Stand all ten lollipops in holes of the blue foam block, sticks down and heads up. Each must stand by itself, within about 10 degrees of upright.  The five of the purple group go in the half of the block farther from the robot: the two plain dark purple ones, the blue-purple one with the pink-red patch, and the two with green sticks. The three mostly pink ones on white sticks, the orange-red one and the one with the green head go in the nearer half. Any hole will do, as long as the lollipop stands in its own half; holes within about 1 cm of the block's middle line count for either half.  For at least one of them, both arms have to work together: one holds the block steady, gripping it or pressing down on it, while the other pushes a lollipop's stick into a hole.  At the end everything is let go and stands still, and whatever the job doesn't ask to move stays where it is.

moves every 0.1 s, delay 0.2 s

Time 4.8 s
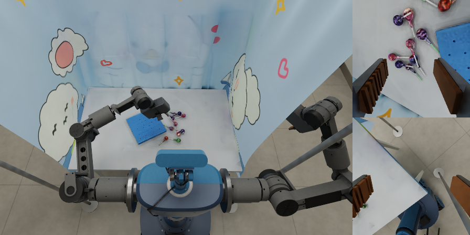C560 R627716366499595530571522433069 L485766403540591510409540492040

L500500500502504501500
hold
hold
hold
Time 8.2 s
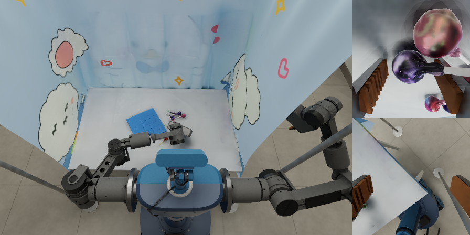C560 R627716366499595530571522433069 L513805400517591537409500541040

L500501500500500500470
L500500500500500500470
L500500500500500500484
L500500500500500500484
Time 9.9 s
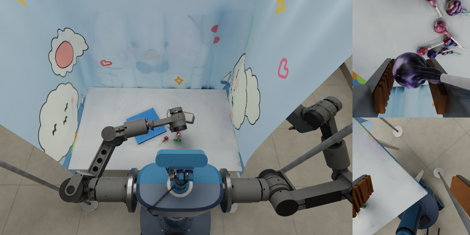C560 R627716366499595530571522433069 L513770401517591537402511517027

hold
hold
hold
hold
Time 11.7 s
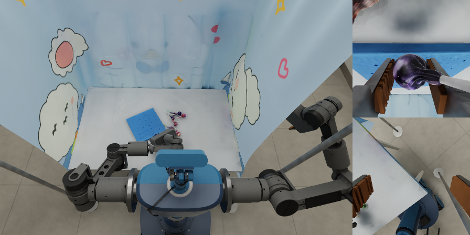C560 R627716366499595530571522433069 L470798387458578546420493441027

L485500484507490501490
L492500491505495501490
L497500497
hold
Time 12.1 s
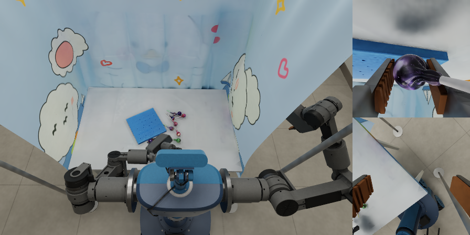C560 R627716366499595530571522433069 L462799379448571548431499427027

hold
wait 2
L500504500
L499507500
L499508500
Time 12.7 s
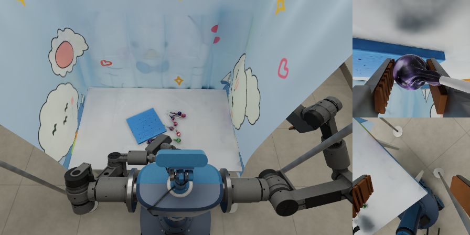C560 R627716366499595530571522433069 L461799379447570548432500427027

L500507500
L500505500
L501504500
L501504500
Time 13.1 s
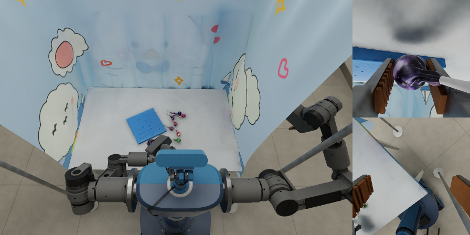C560 R627716366499595530571522433069 L461802379447570548432500427027

L501505500
L501504500
L501503500
L500503500
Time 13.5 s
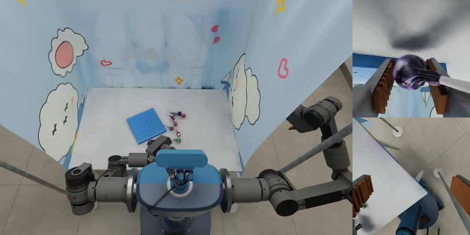C560 R627716366499595530571522433069 L461804379447570548432500426027

L500503500
L500502500
L500502500
L500501500500500500514
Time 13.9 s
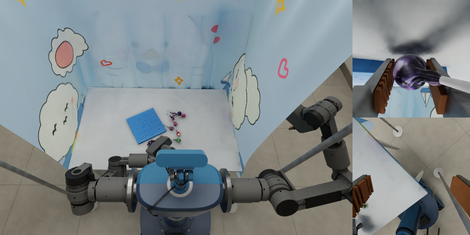C560 R627716366499595530571522433069 L461805379447570548432500426027

L500500500500500500514
L500500500500500500505
hold
hold
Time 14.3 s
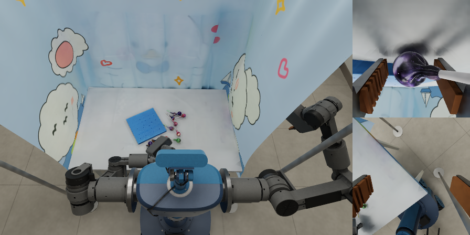C560 R627716366499595530571522433069 L461806379447570548432500426040

hold
L500500500494500494500
L500500500489500488500
L499499501488500487500
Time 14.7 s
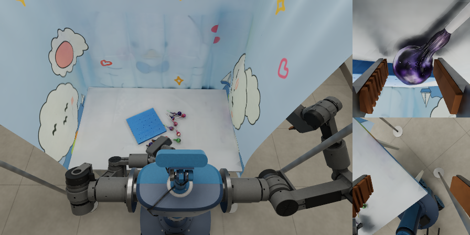C560 R627716366499595530571522433069 L461806378449572547432500427040

L499500501489500487500
L499500500489499488500
L499499500488499488500
L500500500488500487500
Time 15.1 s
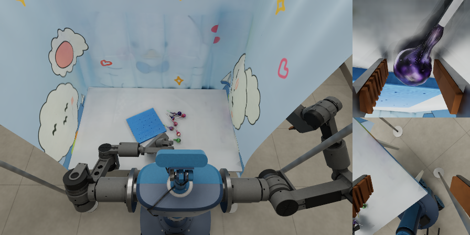C560 R627716366499595530571522433069 L462806378464587533432500427040

L500500500488500487500
L499500500488499487500
L500499500489499487500
L500499501489500487500
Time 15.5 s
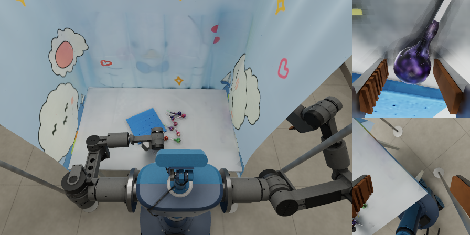C560 R627716366499595530571522433069 L462806378482597515432499427040

L499500501488500487500
L499500501488499487500
L500499500488499487500
L500499500488499487500
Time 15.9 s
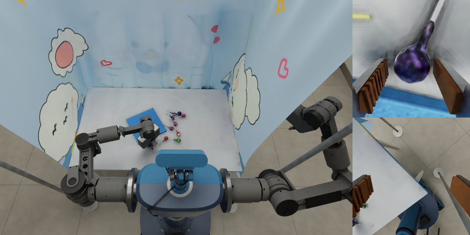C560 R627716366499595530571522433069 L463806377502600498431500427040

L500499500489499487500
L501500499489499488500
L501501498489499488500
L500501499492499492500
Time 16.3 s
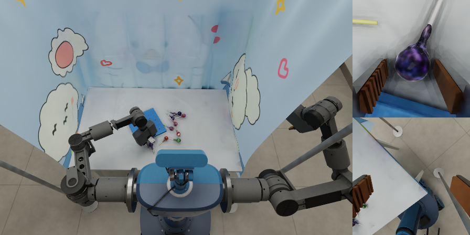C560 R627716366499595530571522433069 L463806377521596480432500427040

L499500499492499492500
L500499498489500488500
L501499498488499487500
L502499498488499488500
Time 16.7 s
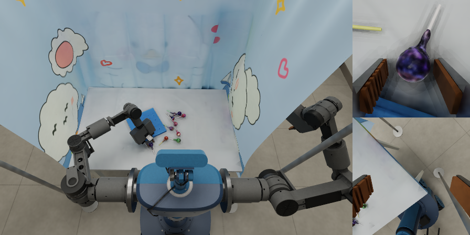C560 R627716366499595530571522433069 L463806377535588468432501427040

L502499499487500487500
L502499499487499487500
L502500499493499493500
hold
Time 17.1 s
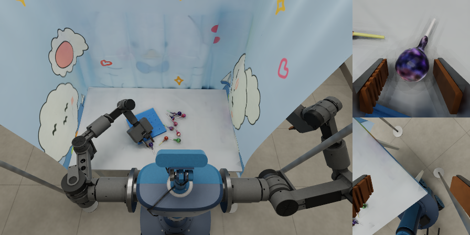C560 R627716366499595530571522433069 L463805377551572453432500426040

hold
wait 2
L500499499499503499500
L500499498498506499500
L501500497498506499500
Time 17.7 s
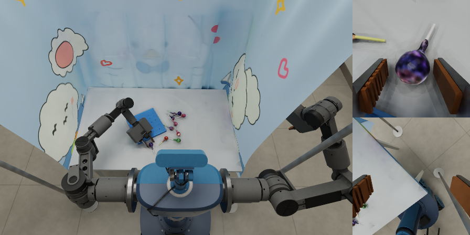C560 R627716366499595530571522433069 L463805377554568450432500427040

L501500497499507498500
L500501498499504499500
hold
L501501500
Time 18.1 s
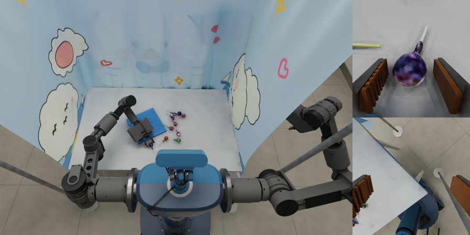C560 R627716366499595530571522433069 L464805376551566444426501433040

L501502500
L501501500500500500470
L500501500500500500470
L500500500500500500484
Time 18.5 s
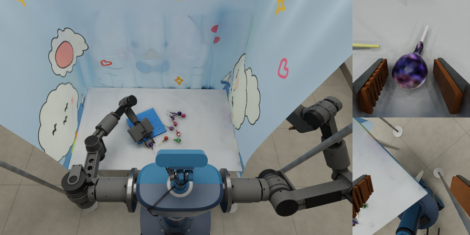C560 R627716366499595530571522433069 L464805375550565444425500433033

L500500500500500500484
L500500500500500500484
L500495500
L500490501
L499480501
L499472500
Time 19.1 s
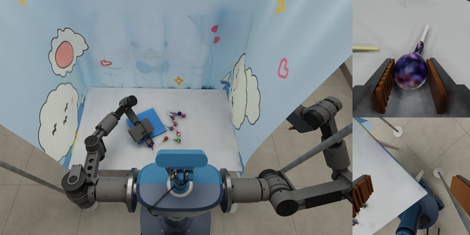C560 R627716366499595530571522433069 L464805375550565443425500434027

L499470501
L500470501
L500482500
L500497500
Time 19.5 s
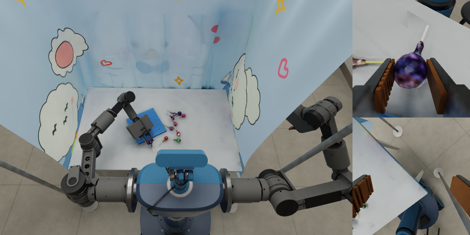C560 R627716366499595530571522433069 L464793375550565443425500434027

hold
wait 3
L498500501501500501490
L495501503505501503490
L490503507509503507490
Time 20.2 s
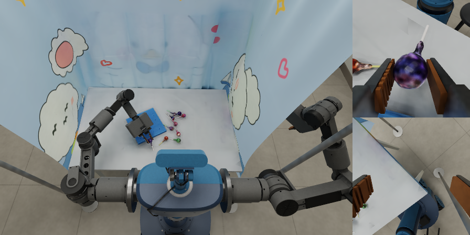C560 R627716366499595530571522433069 L464790375550566443425500434027

L485504511513504510490
L481502515517505511490
L479499521520505512490
L479495526524506513490
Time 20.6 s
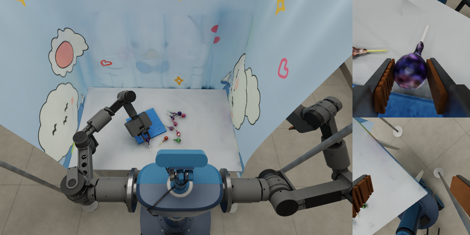C560 R627716366499595530571522433069 L459792378539579452422501438027

L480489529526506512490
L483482532528506510490
L487477532528506508490
L492472530528507507490
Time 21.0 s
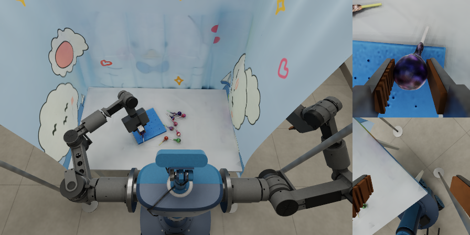C560 R627716366499595530571522433069 L450789390520596482416508446027

L496469526526507505490
L500469520523506503490
L502471515519506502490
L503478509514505501490
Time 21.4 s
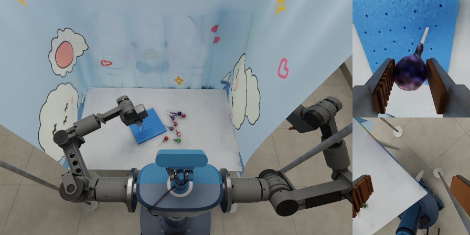C560 R627716366499595530571522433069 L448777402512597520410519461027

L502487505509502500490
L501494502503501500490
hold
hold
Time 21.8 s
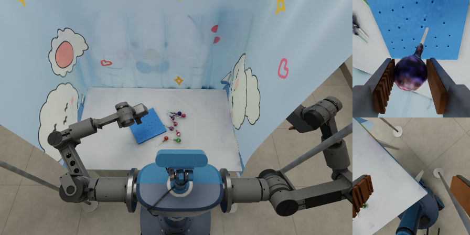C560 R627716366499595530571522433069 L449769405512592537408524469027

hold
hold
L500503502501500500490
L499511505503501500490
L498520508506502500490
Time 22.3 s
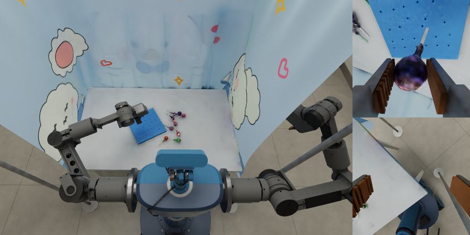C560 R627716366499595530571522433069 L449769406512592537408525469027

L498525509508503499490
L499527507509504499490
L501526504509504499490
L503522500508505498490
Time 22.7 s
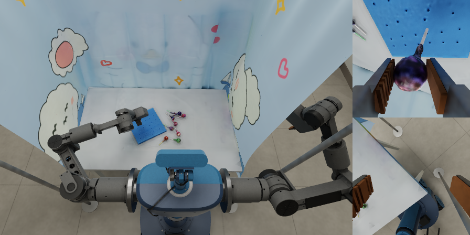C560 R627716366499595530571522433069 L448777409514588546407528476027

L504517497506505498490
L502510497503503499490
L500503500
hold
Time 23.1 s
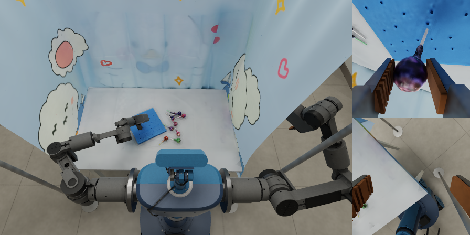C560 R627716366499595530571522433069 L450785409520582553406532485027

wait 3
L500501499
L501502498
L500502499
L500502498
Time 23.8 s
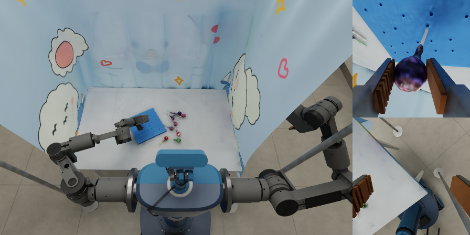C560 R627716366499595530571522433069 L450786409520582554406532486027

L501502498
L500502499
L500502500
L500502500
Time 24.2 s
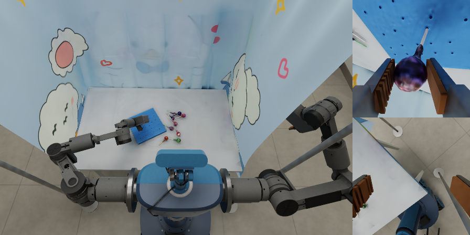C560 R627716366499595530571522433069 L450787408520582554406532486027

L501502501
L501502501
L500502501
L500502501
